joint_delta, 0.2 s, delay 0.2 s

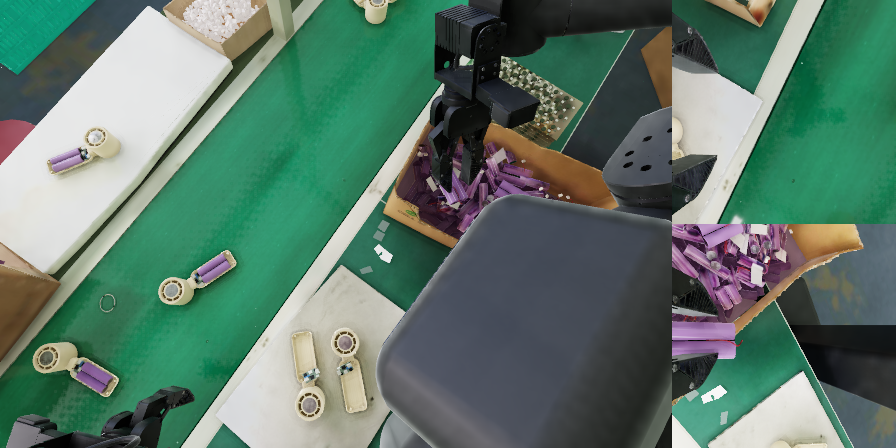R joints -33 -88 50 -121 -16 -36 89, 179 -257 224, -49 26 -83, 40 91 5, 35. L joints 71 79 57 -130 168 26 80, 232 349 178, -11 -7 -99, 58 -82 0, 75. Camera 164 58 851, 17 -18 -97, -72 -70 0

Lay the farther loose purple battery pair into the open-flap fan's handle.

R474675486426575635507488 L500500500500500500500501
